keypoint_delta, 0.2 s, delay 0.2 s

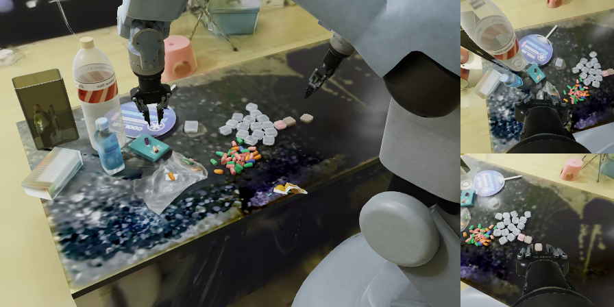R 253 659 1097, -29 93 23, 61 0 79, 46. L -185 600 850, -7 97 23, 96 0 27, 21. Camera 762, 1 64 77, 100 -1 0

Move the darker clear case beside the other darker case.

done
